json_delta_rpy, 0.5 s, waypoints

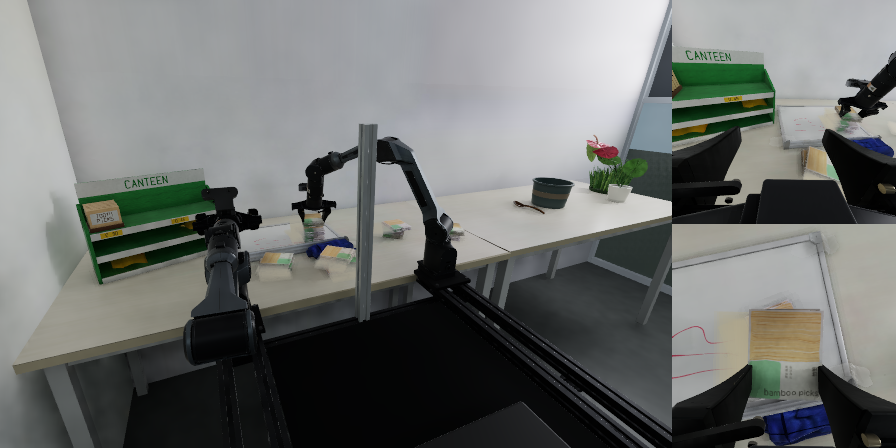R 405 -43 85, 33 -6 -94, -18 -98 0, 69. L 169 275 213, 98 -9 -18, -9 -100 2, 100. Camera -714 328 519, 86 -36 -36, -38 -93 1

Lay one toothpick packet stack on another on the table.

{"right": {"position": {"x": -0.4, "y": -0.7, "z": -13.1}, "rotation": {"roll": -0.5, "pitch": 0.5, "yaw": -0.5}, "grip": 0.92}}
